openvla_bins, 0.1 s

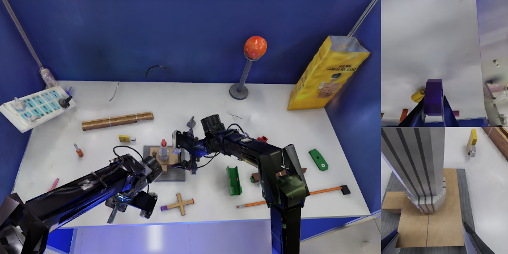R -56 105 908, -83 32 46, -4 -85 52, 66. L -221 217 785, -40 40 82, -29 80 -53, 15. Camera 853, 8 -54 -84

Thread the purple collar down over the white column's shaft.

128 128 128 128 128 128 160 128 128 128 128 128 128 12
